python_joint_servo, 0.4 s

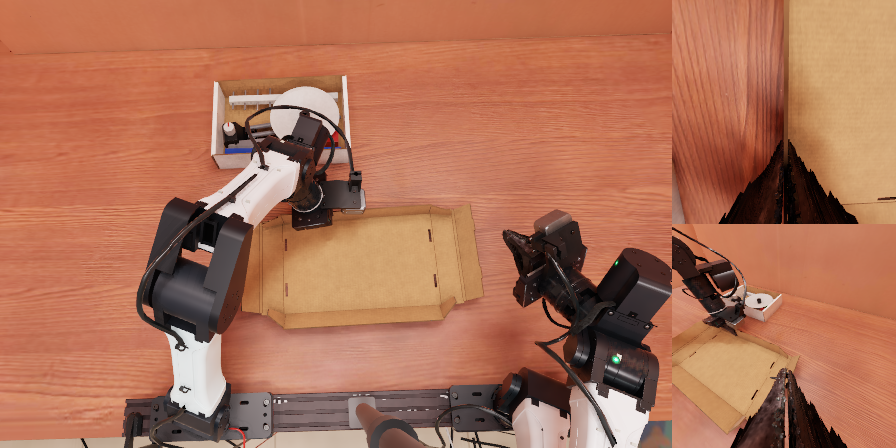R joints -24 36 29 -32 -46 -29, 238 -229 207, 81 41 -43, 45 -89 1, 0. L joints -23 120 80 -46 16 65, 350 53 24, -4 -28 -96, -100 -1 5, 3. Camera 38 30 885, 33 0 -95, -3 -100 -1
right.servo_j([-0.424, 0.621, 0.509, -0.565, -0.796, -0.511])
right.gripper.move(0.000)
left.servo_j([-0.401, 2.096, 1.401, -0.802, 0.273, 1.139])
left.gripper.move(0.003)

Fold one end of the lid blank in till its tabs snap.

right.servo_j([-0.427, 0.618, 0.507, -0.565, -0.802, -0.505])
left.servo_j([-0.392, 2.105, 1.413, -0.793, 0.231, 1.133])
left.gripper.move(0.000)
